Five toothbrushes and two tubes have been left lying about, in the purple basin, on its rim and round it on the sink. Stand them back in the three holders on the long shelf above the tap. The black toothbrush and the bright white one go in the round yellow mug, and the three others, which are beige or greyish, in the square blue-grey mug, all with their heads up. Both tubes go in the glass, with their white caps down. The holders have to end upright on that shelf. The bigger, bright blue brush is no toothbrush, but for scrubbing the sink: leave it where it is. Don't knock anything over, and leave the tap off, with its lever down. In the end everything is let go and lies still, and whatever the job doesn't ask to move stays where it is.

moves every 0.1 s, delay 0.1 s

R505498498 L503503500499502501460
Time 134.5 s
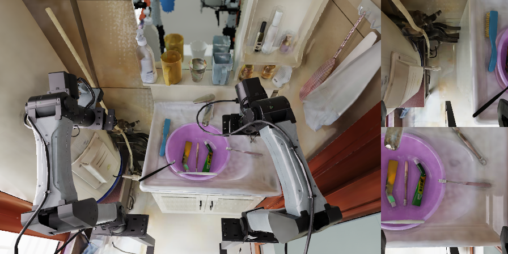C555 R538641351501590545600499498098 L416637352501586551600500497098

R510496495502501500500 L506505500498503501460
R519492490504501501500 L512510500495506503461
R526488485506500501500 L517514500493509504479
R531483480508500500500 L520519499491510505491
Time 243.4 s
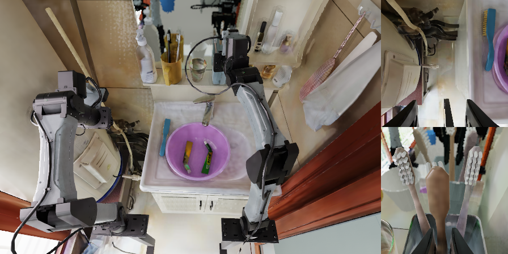C555 R526613418491533594600501509023 L420638353501587549600500497046

R501493489 L522520508495502500500
R502488480 L528526510494502499500
R503480470 L530530511493501499500
R504475469 L524527509493500500500
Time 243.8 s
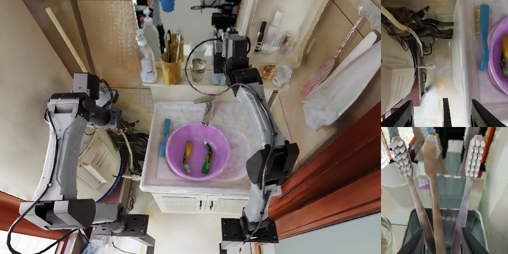C555 R526614417491535593600501509032 L427644355503588547600500492050

R504473465502500500500 L524527508493500500500
R505477460 L527528509494500500500
R506480457500500500500 L531531509493501500500
R511483455498501500500 L531533508493501500500
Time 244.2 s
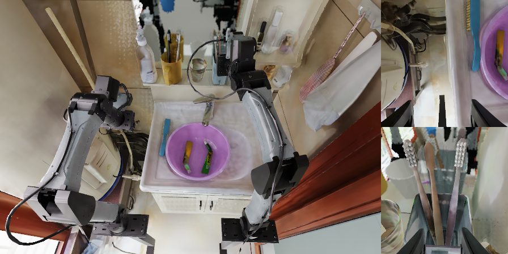C555 R528610407491536593600501509032 L435652359505591542599499489050

R516486454497502500500 L530533507493500500500
R519491454496502501500 L530533506493500501500
R515492467 L522524504494499501500
R518495468497502501500 L522525503495500501500
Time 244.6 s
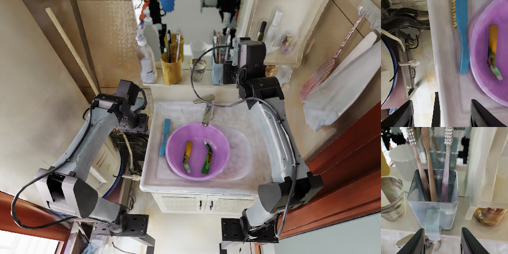C555 R531608395492541591600500509032 L444660361506593537599499487050

R520501466495502500500 L525526504496500501500
R523505460493502500500 L530532504494501501500
R517498469497501501500 L522527502494500501500
R516497468497501501500 L522527501495500501500
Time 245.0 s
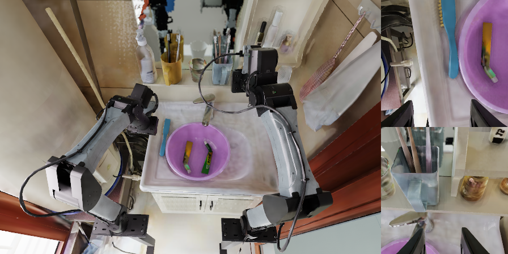C555 R539610384496548588600501504032 L453669363507594533599498484050

R518503465495501501500 L525528502496500501500
R522508461493501501500 L530533502494501501500
R515502470497500501500 L522529499494500502500
R513502470497500500500 L521528499495500502500
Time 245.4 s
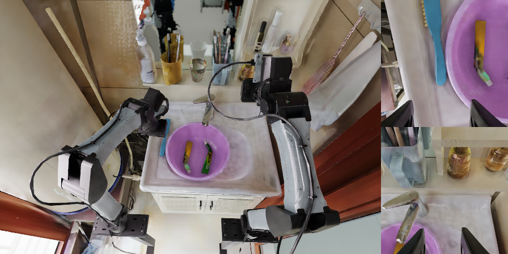C555 R546613375498554584600503500032 L460676365508595530598497483050

R514508466494499499500 L525529500496501501500
R519511461492500499500 L529534500495501502500
R513504470496499499500 L521530497494501502500
R512504471496499499500 L521529497495500502500
